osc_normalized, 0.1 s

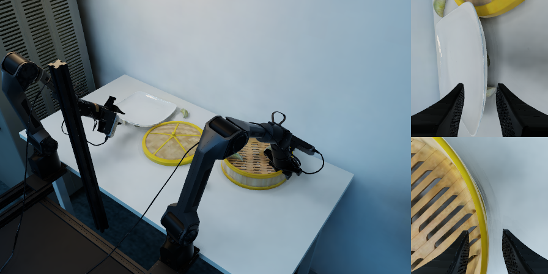R 444 -400 53, 32 -7 -95, -19 -98 1, 35. L 311 260 83, 76 -9 -64, -65 -3 -76, 34. Camera -473 -721 978, 63 45 -63, 58 -81 0

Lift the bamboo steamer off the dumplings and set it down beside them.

[0.000, 0.000, 0.000, 0.000, 0.000, 0.000, 0.41, 0.000, 0.000, 0.000, 0.000, 0.000, 0.000, 0.31]
